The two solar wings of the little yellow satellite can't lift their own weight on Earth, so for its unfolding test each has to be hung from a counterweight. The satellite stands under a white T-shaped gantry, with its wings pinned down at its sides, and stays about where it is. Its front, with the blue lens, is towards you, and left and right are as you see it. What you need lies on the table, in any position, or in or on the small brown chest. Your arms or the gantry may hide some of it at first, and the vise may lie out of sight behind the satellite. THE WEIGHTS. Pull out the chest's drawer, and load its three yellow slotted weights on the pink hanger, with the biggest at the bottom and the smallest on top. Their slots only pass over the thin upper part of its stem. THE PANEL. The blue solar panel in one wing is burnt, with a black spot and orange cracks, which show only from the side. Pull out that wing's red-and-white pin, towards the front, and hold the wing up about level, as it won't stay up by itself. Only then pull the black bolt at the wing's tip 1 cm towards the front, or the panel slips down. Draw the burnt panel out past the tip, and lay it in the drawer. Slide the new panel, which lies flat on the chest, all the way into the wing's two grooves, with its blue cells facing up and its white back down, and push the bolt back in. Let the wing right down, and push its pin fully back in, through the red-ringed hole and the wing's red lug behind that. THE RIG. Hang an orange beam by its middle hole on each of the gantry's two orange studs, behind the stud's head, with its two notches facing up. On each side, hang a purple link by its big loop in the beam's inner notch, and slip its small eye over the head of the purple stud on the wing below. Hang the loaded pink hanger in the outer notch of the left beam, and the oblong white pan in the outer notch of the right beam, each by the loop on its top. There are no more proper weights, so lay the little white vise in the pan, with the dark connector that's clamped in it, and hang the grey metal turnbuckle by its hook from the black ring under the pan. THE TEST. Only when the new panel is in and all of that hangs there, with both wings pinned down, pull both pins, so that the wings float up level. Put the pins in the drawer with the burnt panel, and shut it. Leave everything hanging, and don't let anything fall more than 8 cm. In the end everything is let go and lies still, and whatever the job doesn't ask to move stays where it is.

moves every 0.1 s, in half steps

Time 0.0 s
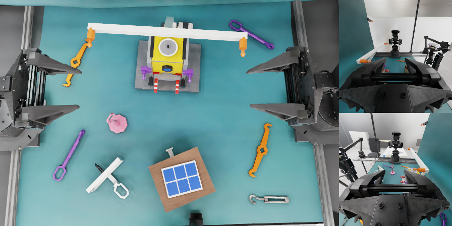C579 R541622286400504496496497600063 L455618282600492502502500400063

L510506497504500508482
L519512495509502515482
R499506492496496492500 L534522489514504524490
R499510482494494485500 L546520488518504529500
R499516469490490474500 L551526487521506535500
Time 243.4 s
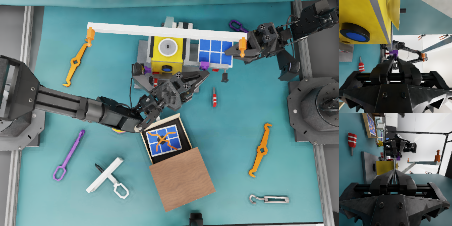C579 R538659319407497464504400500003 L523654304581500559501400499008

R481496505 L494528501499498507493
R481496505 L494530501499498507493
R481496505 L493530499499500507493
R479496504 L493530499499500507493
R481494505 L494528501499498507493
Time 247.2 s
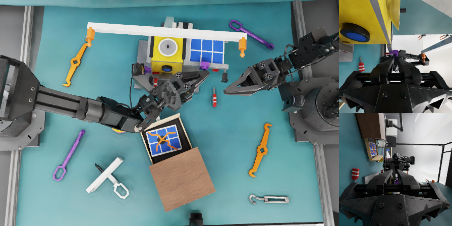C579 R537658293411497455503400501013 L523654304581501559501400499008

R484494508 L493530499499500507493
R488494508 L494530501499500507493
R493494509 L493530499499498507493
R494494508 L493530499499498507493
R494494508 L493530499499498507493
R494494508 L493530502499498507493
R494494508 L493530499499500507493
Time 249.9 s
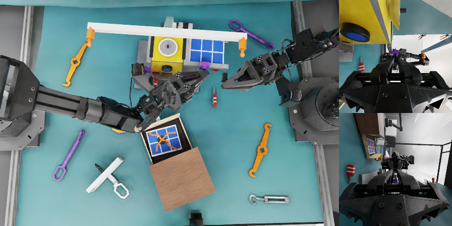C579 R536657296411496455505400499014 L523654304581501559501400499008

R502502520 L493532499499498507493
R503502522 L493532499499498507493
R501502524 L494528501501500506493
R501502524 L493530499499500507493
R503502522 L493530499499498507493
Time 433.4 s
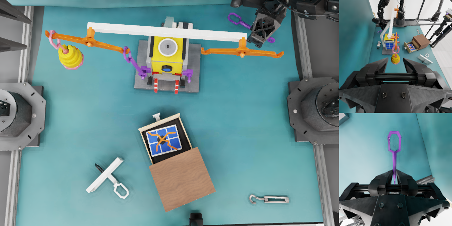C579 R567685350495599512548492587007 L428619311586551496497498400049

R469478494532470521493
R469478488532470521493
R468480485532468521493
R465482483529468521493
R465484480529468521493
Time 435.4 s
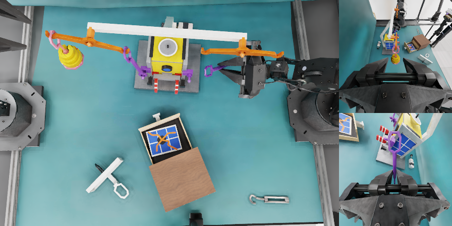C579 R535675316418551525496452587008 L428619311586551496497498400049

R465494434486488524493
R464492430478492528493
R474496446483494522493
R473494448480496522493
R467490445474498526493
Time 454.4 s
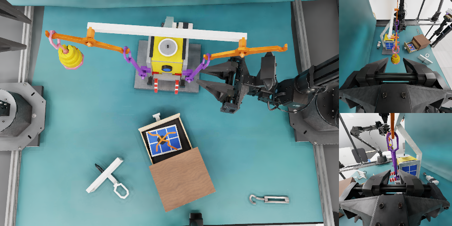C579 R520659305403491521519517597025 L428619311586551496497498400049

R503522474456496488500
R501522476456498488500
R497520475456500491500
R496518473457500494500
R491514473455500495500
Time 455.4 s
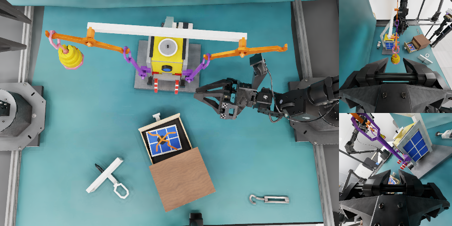C579 R518666296404516521526574562025 L428619311586551496497498400049

R473494473457504499500
R474492472456506501500
R471490472456506501500
R470488471456506501500
R470488471456506501500
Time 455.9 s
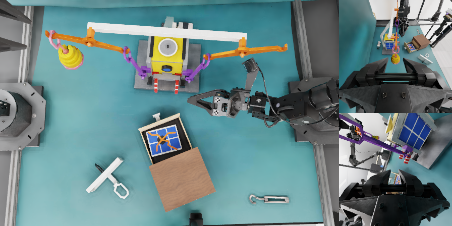C579 R515666293405524520530589535025 L428619311586551496497498400049

R468488469454506500500
R468486469454506500500
R468484469457508499500
R465482470457508499500
R465482467456508501500
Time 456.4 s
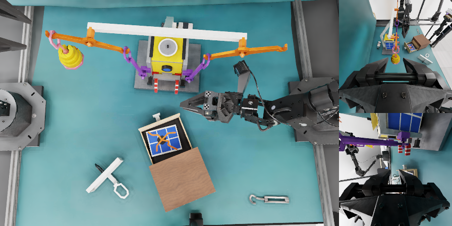C579 R510666288407533518533594499025 L428619311586551496497498400049

R462482467454506500500
R462482467456506498500
R460482470457506496500
R457482474457508496500
R454484474457508494500
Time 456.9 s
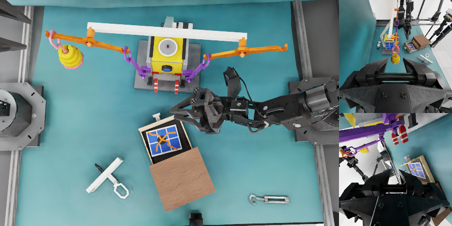C579 R503665282410542511535585461025 L428619311586551496497498400049

R452488474456506491500
R449490475457506489500
R447492473457506489500
R444492468457504486500
R442492464458500485500
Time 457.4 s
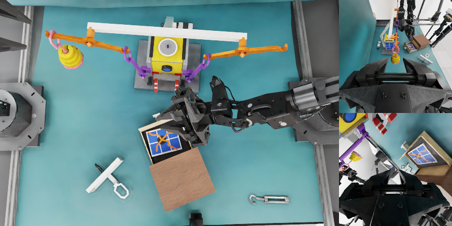C579 R494665275415553499540562433025 L428619311586551496497498400049

R440494460462498480500
R438494459465494477500
R435498456467492474500
R432496456467490471500
R432498456475486467500
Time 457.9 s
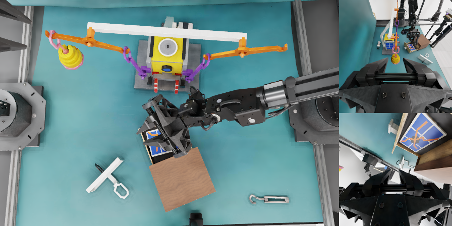C579 R484666266427565481552536422025 L428619311586551496497498400049

R437500460481484467500
R456496475489488478500
R459494480495488478500
R459492480497488478500
R464496481497488478500
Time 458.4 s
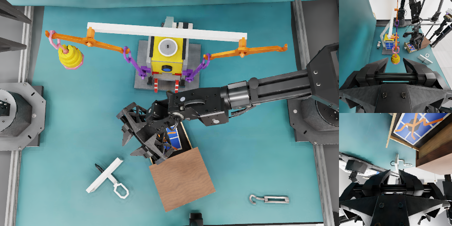C579 R475669259448579468566513426025 L428619311586551496497498400049

R468494485501490480500
R472492488502492481500
R476490489504494485500
R479490488503494487500
R482486488503494490500
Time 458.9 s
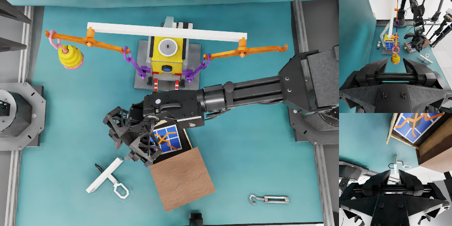C579 R471671257462586467571504429025 L428619311586551496497498400049

R482488488504494488500
R483488486507494485500
R485488483506496487500
R490484487502496494500
R492482488
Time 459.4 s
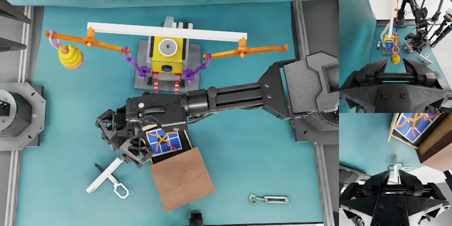C579 R469672256472591469572499431025 L428619311586551496497498400049

R493482489
R493482492
R493482492
R495482491
R493482492
R493482492
R493482492
R493482489
R493482492
R496486492
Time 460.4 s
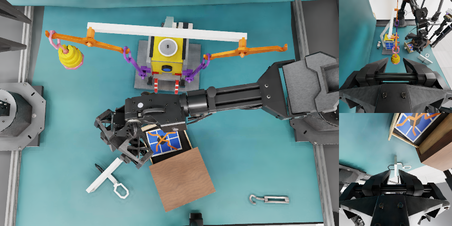C579 R468671256472591469573499431025 L428619311586551496497498400049

R496488492
R496488492
R496488492
R496488492
R496488492
R497488490
R496488492
R496488492
R497488490
R496490492
R497490490
R496490492
R496490492
R492506484500498503509
R487522477500498503509
R489516478499498504505
R487514477
R489516478
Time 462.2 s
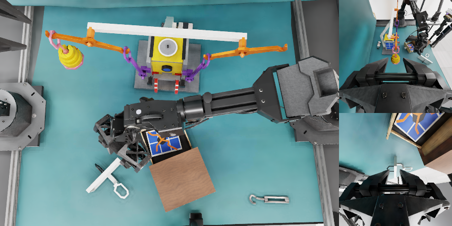C579 R467676254471591469573500431034 L428619311586551496497498400049

R491520480499496502500
R492514481
R490506484
R492498488
R490498487
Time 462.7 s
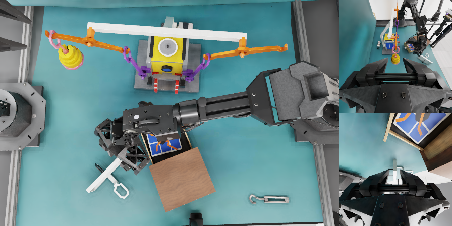C579 R466681252472591469573499432034 L428619311586551496497498400049

R490498487
R492496488
R492496488
R490498487
R492498488
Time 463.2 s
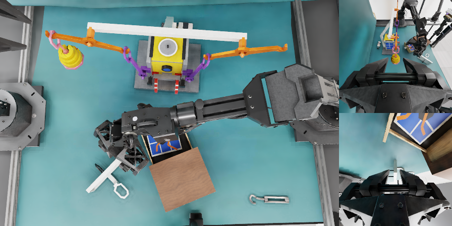C579 R465684252472591469573499432034 L428619311586551496497498400049

R493492489
R495488491
R496486489
R496488489
R496486489
R496486489
R496486492
R495486491
R496488492
R496488492
R496488492
R496486492
R496488489
R495484491
R496490492
R498490493
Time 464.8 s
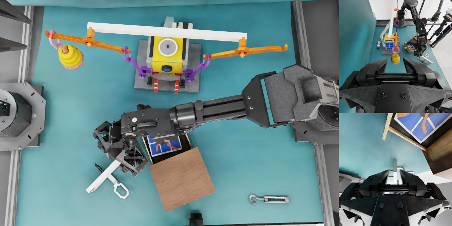C579 R464683251471590468573500432034 L428619311586551496497498400049

R498492493
R498492493
R498490493
R499492494
R499492494
R498490493
R498492493
R497490495
R498492493
R497490495499500502466
R498492493499500502466
R497490495499500502480
R498492493499500502492
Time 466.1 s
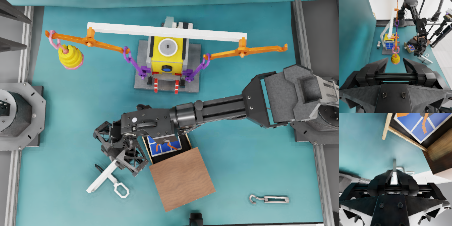C579 R464683251472590468574499432009 L428619311586551496497498400049

R497492495500498503492
R498492493499498502492
R497492495
R497492495
R497490498
R498492496
R498492496
R497490495
R498490496
R497490495
R497490498
R498490496
R497490495
R497492495
R498490496
R497492498
R498492496
R498492496
R498492496
R498492496
R498492496
R498492496
R498492496
R495456496500500503492
R493422499501500506492
R499410502502498507492
R504406501504496508492
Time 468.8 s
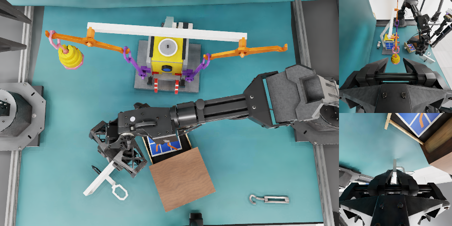C579 R464677250472591468575500434009 L428619311586551496497498400049

R526408500514486508492
R542414498523476510492
R558416495527470511492
R562424499531468509492
R566434501532468508492
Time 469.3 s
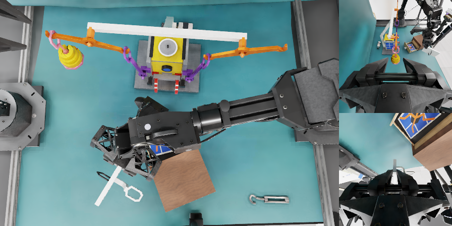C579 R472661249471593477585514449009 L428619311586551496497498400049

R566438507532468508492
R565446508531468506492
R565450511532468505492
R566458514533468503492
R567462512534468502492
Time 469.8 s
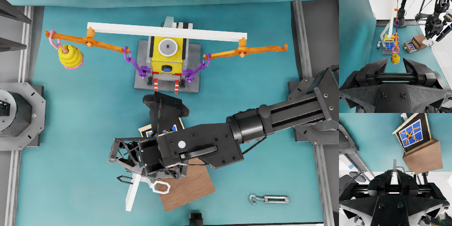C579 R486648250471595493594527481009 L428619311586551496497498400049

R567468512534468502492
R566472514536468500492
R566476517534468499492
R563480520535468497492
R562484521535468497492
